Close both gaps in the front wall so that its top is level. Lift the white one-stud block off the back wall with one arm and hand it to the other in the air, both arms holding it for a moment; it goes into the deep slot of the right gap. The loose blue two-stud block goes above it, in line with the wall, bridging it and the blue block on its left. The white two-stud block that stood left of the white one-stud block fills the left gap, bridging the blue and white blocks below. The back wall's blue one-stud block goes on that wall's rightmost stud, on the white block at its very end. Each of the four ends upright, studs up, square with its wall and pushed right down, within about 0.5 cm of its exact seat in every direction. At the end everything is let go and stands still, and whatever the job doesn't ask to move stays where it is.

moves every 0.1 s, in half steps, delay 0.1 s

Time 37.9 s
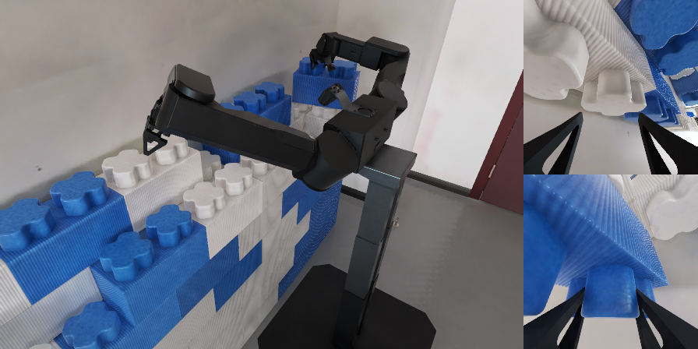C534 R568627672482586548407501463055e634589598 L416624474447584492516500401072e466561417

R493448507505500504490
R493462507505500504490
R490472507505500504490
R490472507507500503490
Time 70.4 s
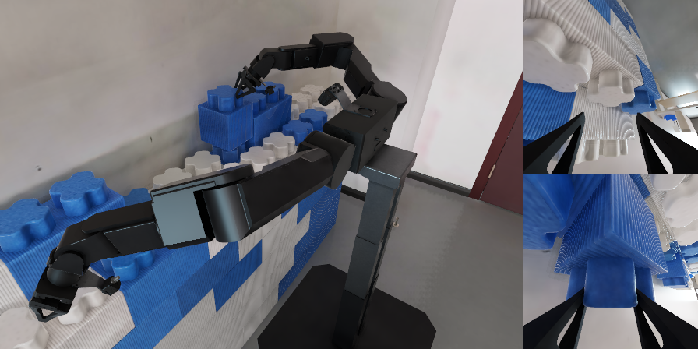C534 R476618564432572489516500401055e580579600 L392651361447584490516499401067e488579368

hold
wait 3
R514500492
R526500481
R549500455
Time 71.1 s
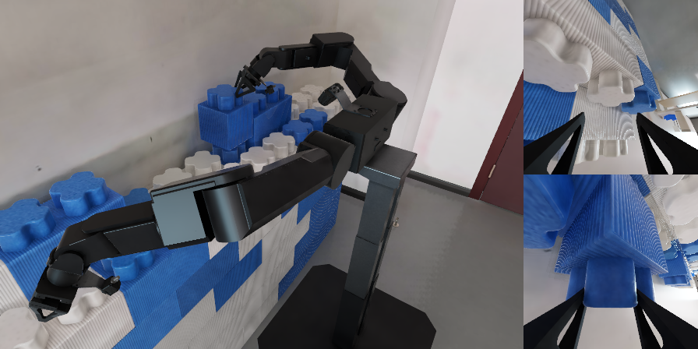C534 R476618563432572490514499401055e580578600 L392651361447584490516499401067e488579368

R569502445502496499490
R581504439502496496490
R584504432502494496490
R584504429502492499490
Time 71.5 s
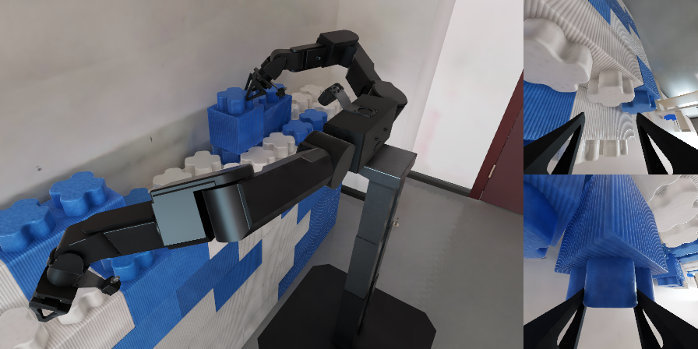C534 R488617554433573490513499401055e585576600 L392651361447584490516499401067e488579368

R585504433502494499490
R586506435503494498490
R585504433504494499490
R592504470503498500490
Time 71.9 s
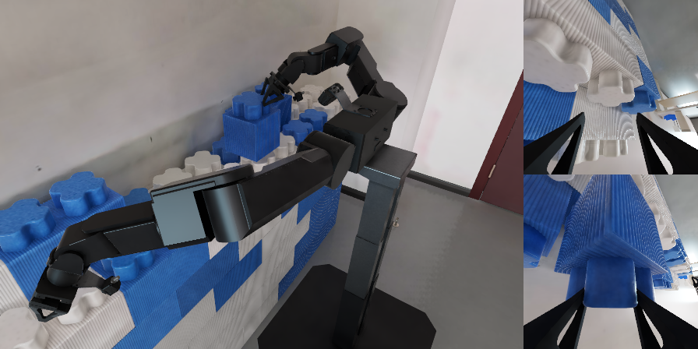C534 R503618542434574490512498401055e590574600 L392651361447584490516499401067e488579368

R598504503503500500490
R598504560500512500490
R589502586501514502490e668538500
R582504603501520502490e674552488
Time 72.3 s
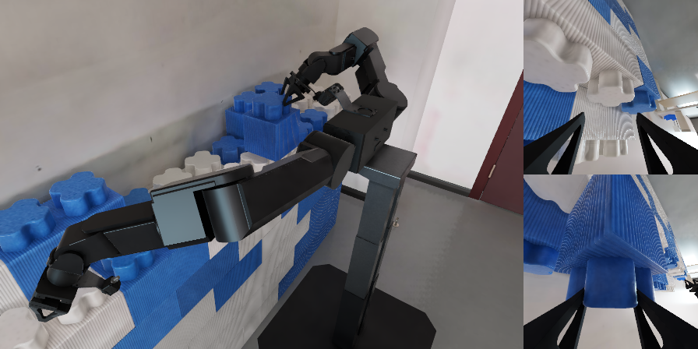C534 R521617546434574492511499401055e607577600 L392651361447584490516499401067e488579368

R584510602502522499490
R581512599499522498490
R580508600497522500490
R578506604496524501490
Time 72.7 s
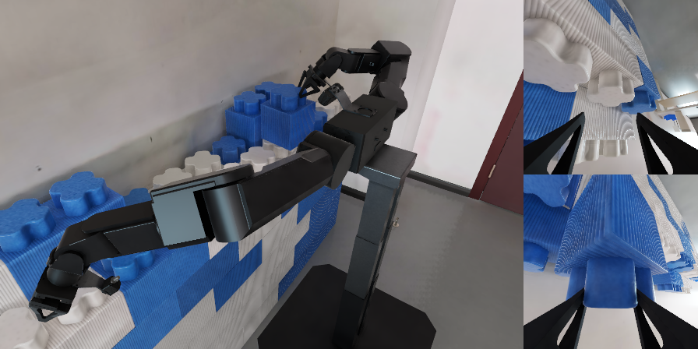C534 R538617564433575501500502400055e639590595 L392651361447584490516499401067e488579368

R577504607496524501490
R577506607496524501490
R579504609496526501490
R580506607496524501490
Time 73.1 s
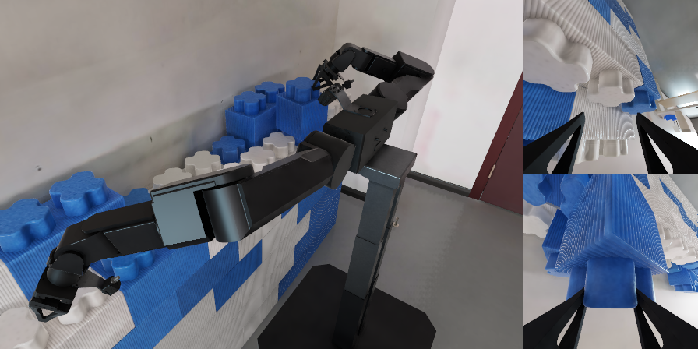C534 R553617584434575509488502401055e659604584 L392651361447584490516499401067e488579368

R580502607497524502490
R582504611496526501490e545518450
R580502610497524502490e537504456
R576512618496530498490
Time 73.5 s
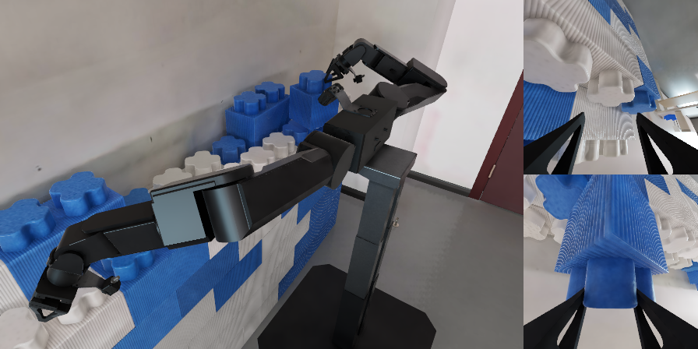C534 R568617603435574517477501403055e669611575 L392651361447584490516499401067e488579368

R569504623497536500490
R555504623497538500490
R544510626496542498490e491470511
R524512626496546498490e476460528
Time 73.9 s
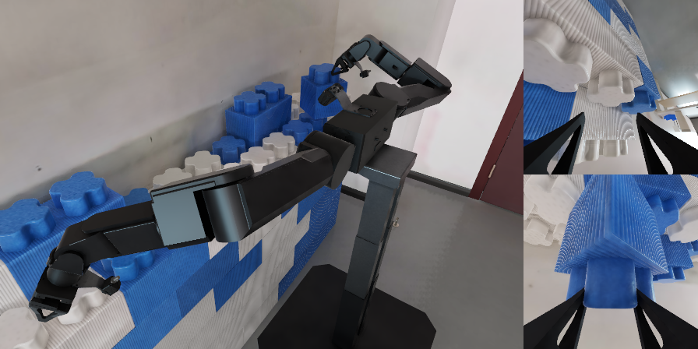C534 R580617627440573532454500411055e670611573 L392651361447584490516499401067e488579368

R507510626496546495490
R491502620499542498490
R496506624500544497490
R496516621496544495490
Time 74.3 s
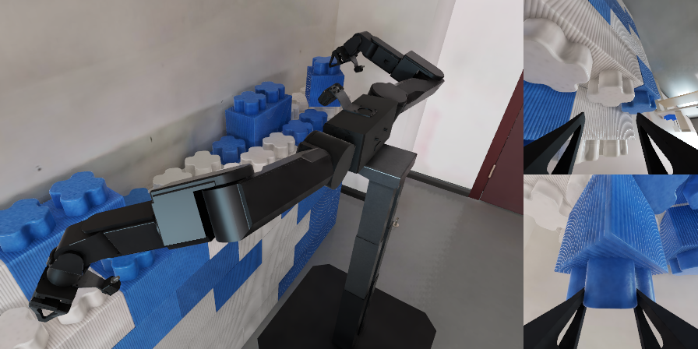C534 R583616652453573550426499433055e663604581 L392651361447584490516499401067e488579368

R492520622494542495490
R486520621495538494490
R486518621496538495490
R484520618496534495490
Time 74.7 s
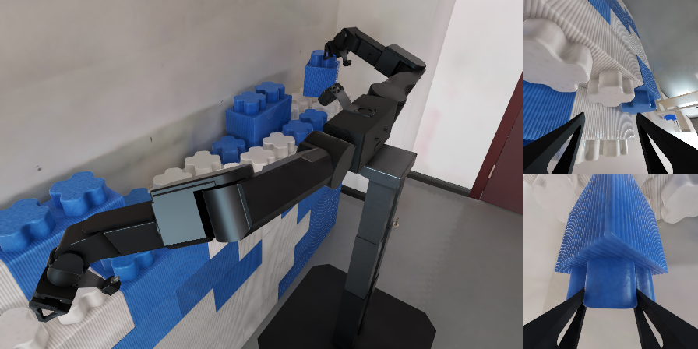C534 R581615676469573561410498457055e648599592 L392651361447584490516499401067e488579368

R480520616498530494490
R481520603497524492490
R484522591495522494490
R496520570496518495490e410494526
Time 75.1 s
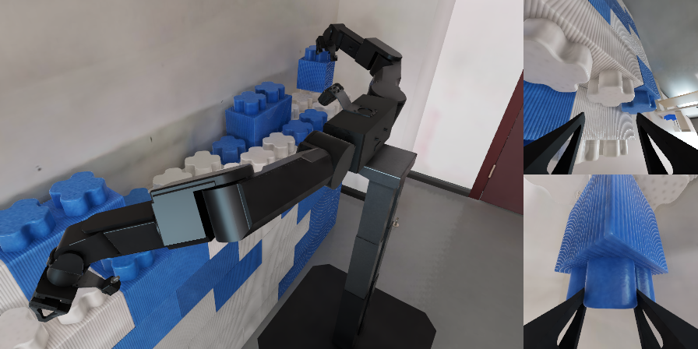C534 R576615697480573565404497473055e628594601 L392651361447584490516499401067e488579368

R502520548496514495490e430500516
R505518524497508500490
R503512508
R497510500
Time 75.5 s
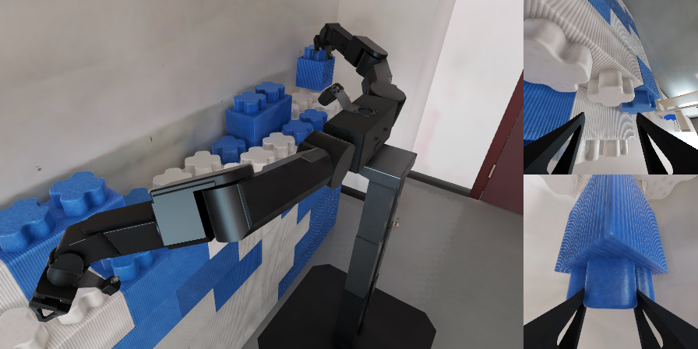C534 R576617706485574566402498480055e616593604 L392651361447584490516499401067e488579368

R494510499
R494510499
R494510499
R494506499
R494502499
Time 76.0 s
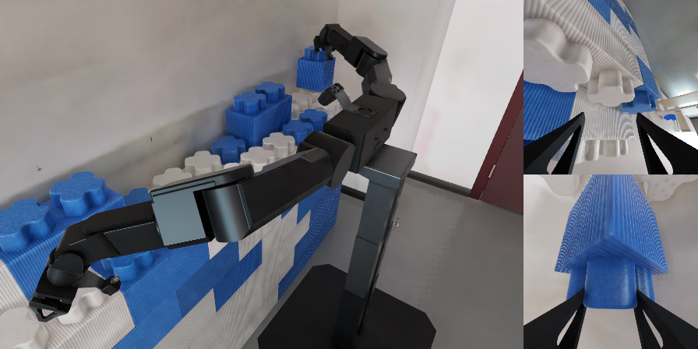C534 R576618706486574566402499481055e616593604 L392651361447584490516499401067e488579368

R494502499
R494502499
hold
hold
hold
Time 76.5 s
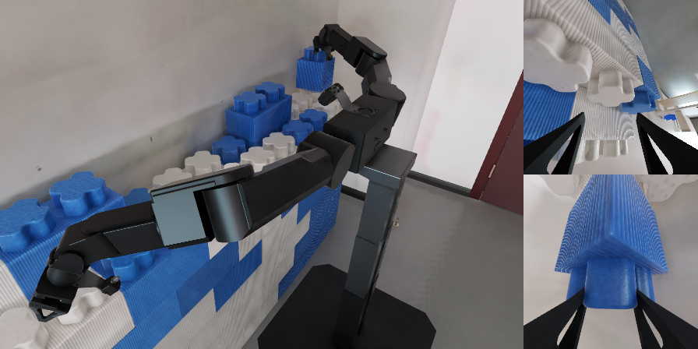C534 R575618706486574566402499480055e615593605 L392651361447584490516499401067e488579368

hold
R497508510
R495514521504500499490
R497524520
R503530515502502499490
R509530509
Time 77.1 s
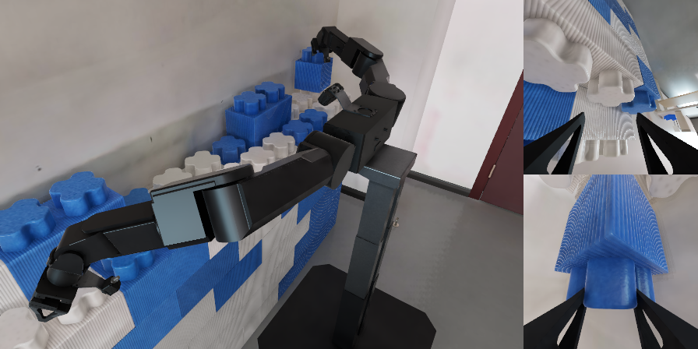C534 R574621709487572568402502479055e612594605 L392651361447584490516499401067e488579368

R504532502
R503532500
R506534501
R504536502
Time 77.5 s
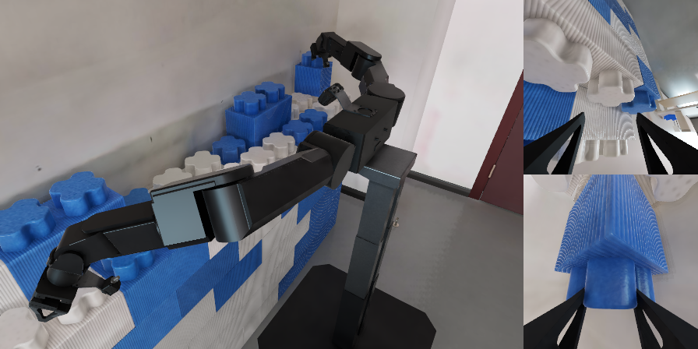C534 R573627710487572568402502480055e611596606 L392651361447584490516499401067e488579368

R503534500
R507524503
R510516503
R510514503
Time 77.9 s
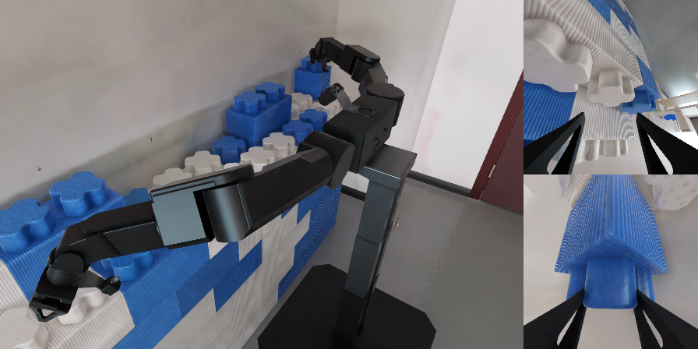C534 R573633710488572568402503479055e611599606 L392651361447584490516499401067e488579368

R510514503
R508514504
R507514503
R505514504
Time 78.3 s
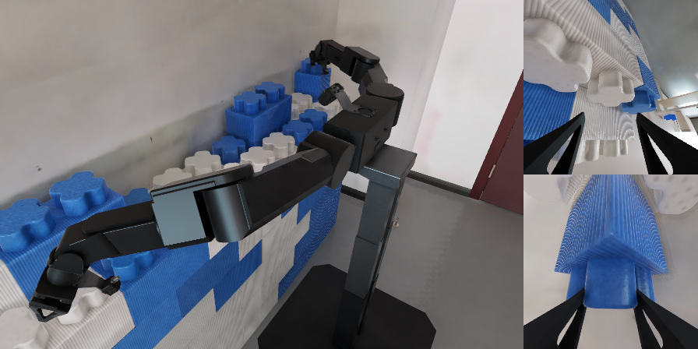C534 R573636710487572568402503479055e610600606 L392651361447584490516499401067e488579368

R501510502
R503508500
R502506499
R502506499
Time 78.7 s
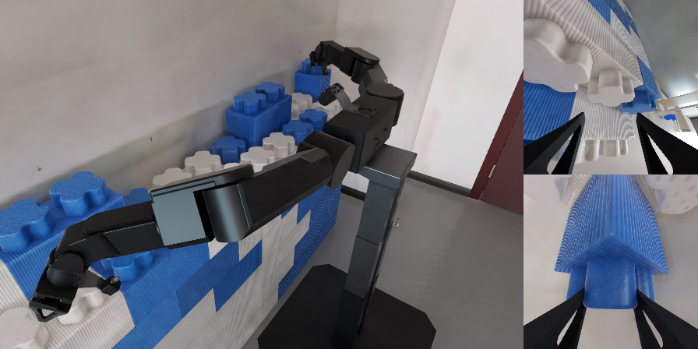C534 R573636711487572568402502479055e610600606 L392651361447584490516499401067e488579368

R502508499
R503506500
R502506499
R502504499
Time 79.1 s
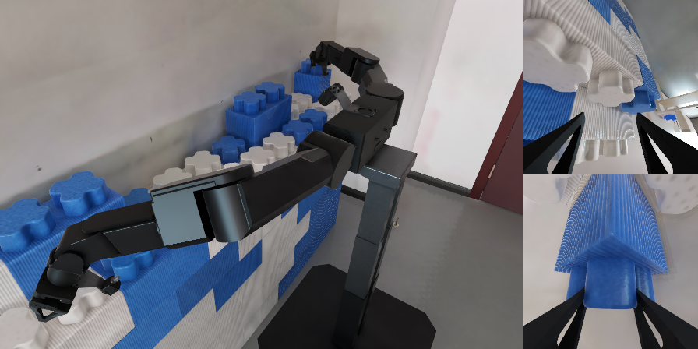C534 R573637711487572568402501480055e610600606 L392651361447584490516499401067e488579368

R500504500
hold
hold
hold
R499504498500500500514
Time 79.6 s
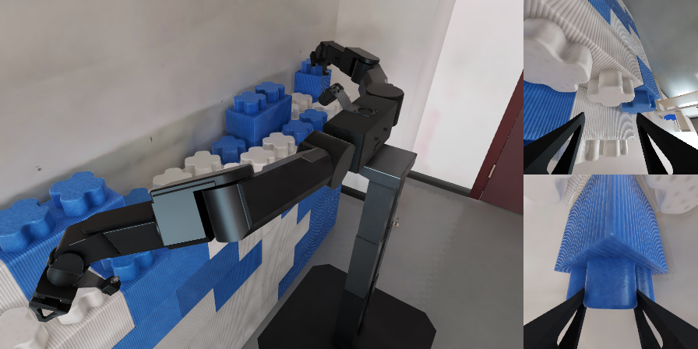C534 R574637711487572568402501480055e610600606 L392651361447584490516499401067e488579368

R499502498500500500514
R499502498500500500511
R500486503
R500486503
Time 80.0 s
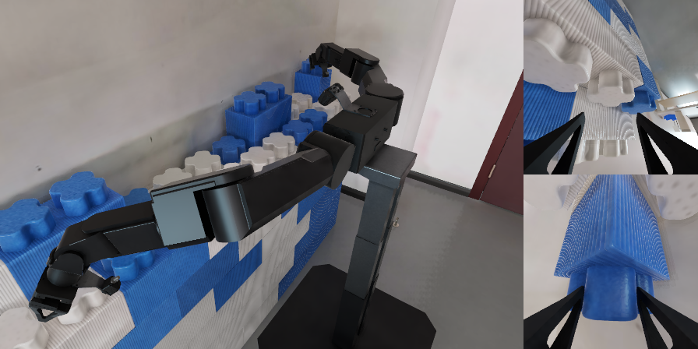C534 R574639711488573567402502480067e610601607 L392651361447584490516499401067e488579368

R498488501
R498490501
R500480497
R501468494
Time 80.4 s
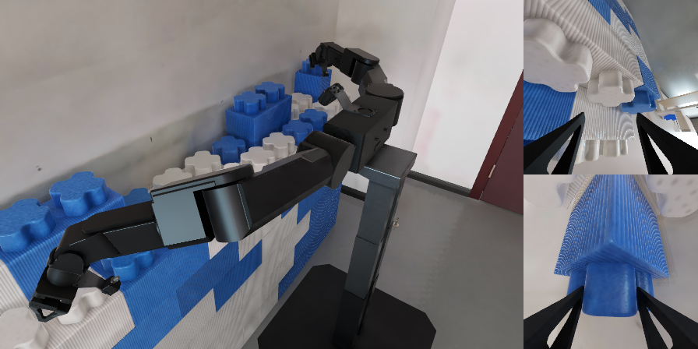C534 R574638711487573568402501481067e611600606 L392651361447584490516499401067e488579368

R503446488
R508432484
R519428464
R533434447
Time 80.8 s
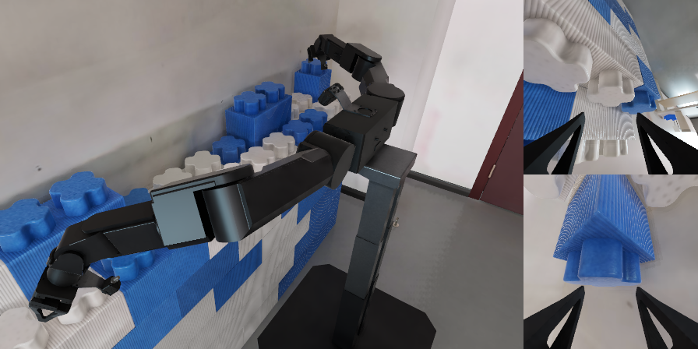C534 R571627707486573567402500480067e614597605 L392651361447584490516499401067e488579368

R538456436
R525470432
R513484446502494496500
R512488462
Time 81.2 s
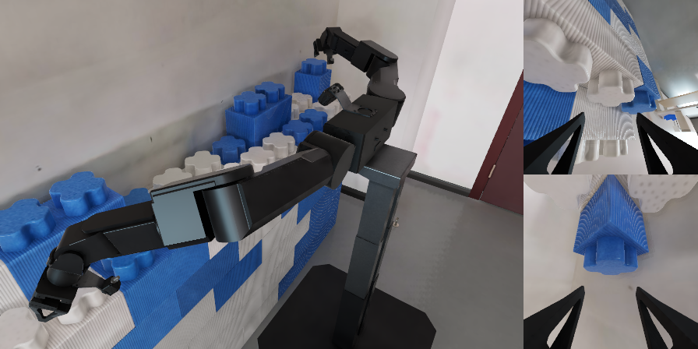C534 R576618696486573567402499481067e627596602 L392651361447584490516499401067e488579368

R514496482
R515502494
R518504502
R520504500
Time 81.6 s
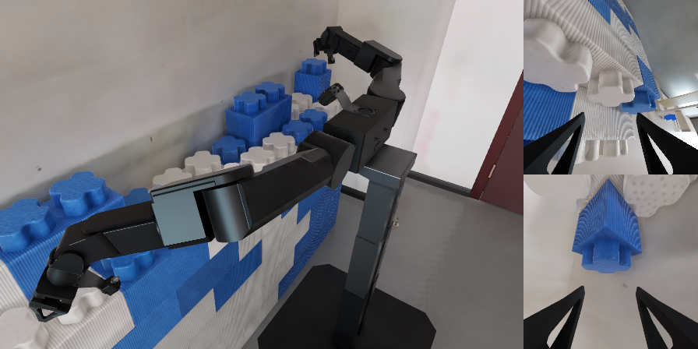C534 R575617692485572568402500478067e631596601 L392651361447584490516499401067e488579368

R521504502
R518504502
R516502501
R508502501
hold
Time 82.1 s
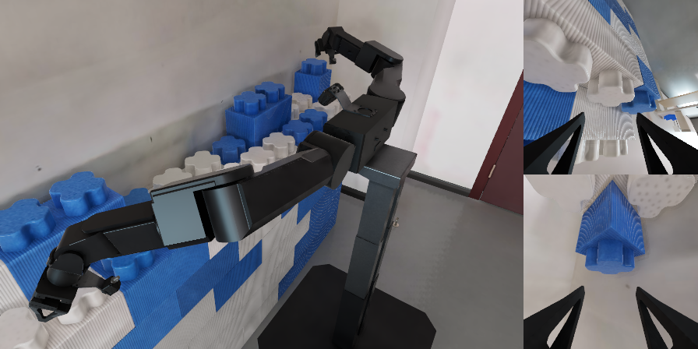C534 R577617692486572568402501479067e631596601 L392651361447584490516499401067e488579368

hold
hold
hold
hold
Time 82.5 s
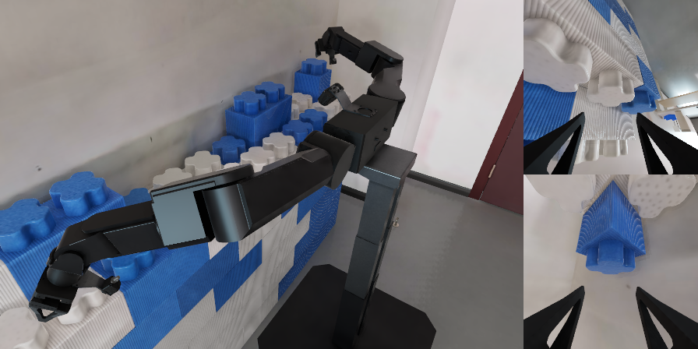C534 R577617692486572568402501479067e632597601 L392651361447584490516499401067e488579368

hold
hold
hold
hold
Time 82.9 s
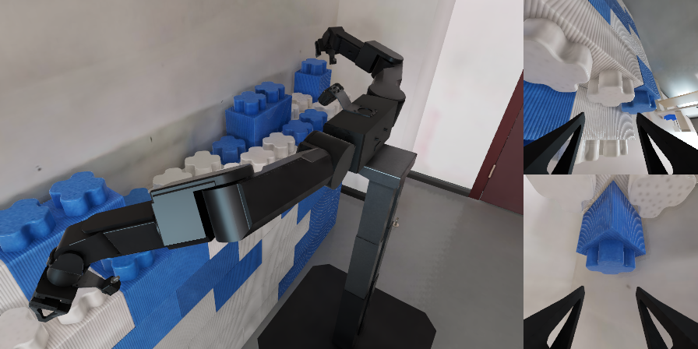C534 R577617692486572568402501479067e632597601 L392651361447584490516499401067e488579368

hold
hold
hold
hold
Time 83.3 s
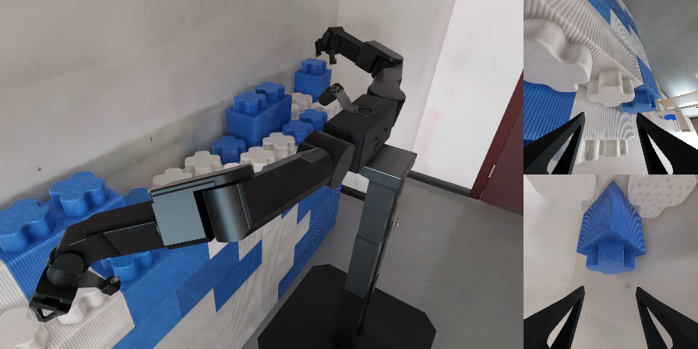C534 R577617692486572568402501479067e632597601 L392651361447584490516499401067e488579368

done
